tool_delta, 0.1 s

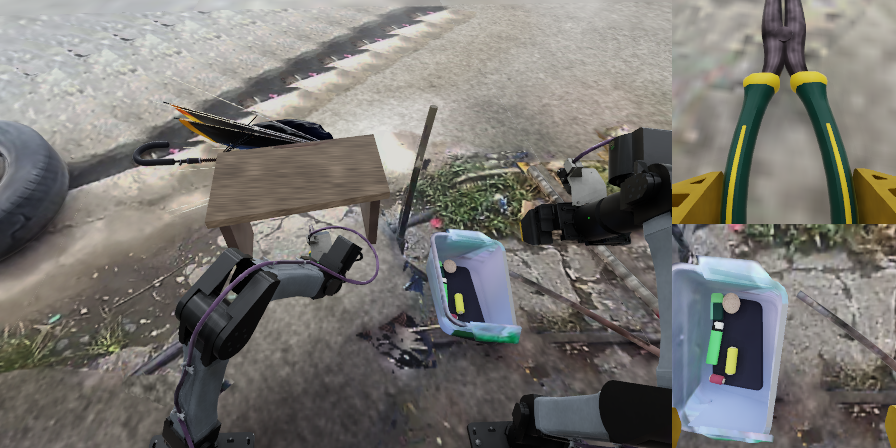R 394 504 394, -2 89 46, 100 1 2, 93. L -45 801 509, -15 73 67, 98 1 21, 56. Camera 817, 0 77 63, 100 0 0

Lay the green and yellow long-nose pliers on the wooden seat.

L504500476499500500460
